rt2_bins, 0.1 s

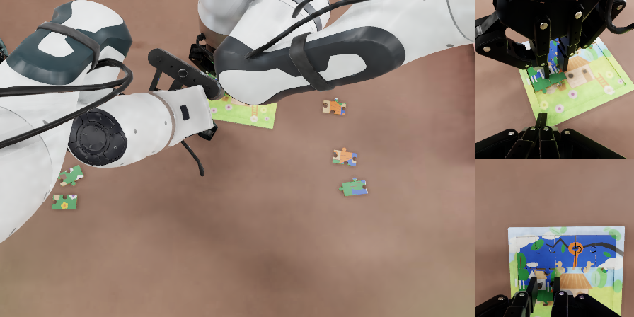R 444 -2 22, 3 4 -100, -14 -99 -4, 23. L 381 50 20, 49 -26 -83, -53 -85 -4, 0. Camera -4 -24 866, 33 0 -94, 3 -100 1

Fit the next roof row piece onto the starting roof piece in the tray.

0 127 128 130 128 128 128 217 128 128 128 128 128 128 255
